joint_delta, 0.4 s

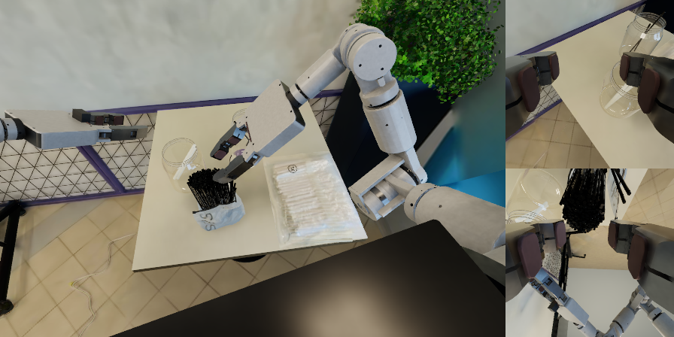R joints 144 -86 63 99 64 -103 -21, 490 -59 270, 10 68 -73, -99 16 1, 72. L joints -125 -67 123 -104 -50 66 8, 733 167 283, 51 -62 -59, -78 -63 -1, 100. Torso joints 345. Base. Head -19 55. Camera 57 -21 820, 57 -19 -80, -32 -95 0

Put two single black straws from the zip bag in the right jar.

R500500500500500500500499 L500500500500500500500499 B486486507 E500499
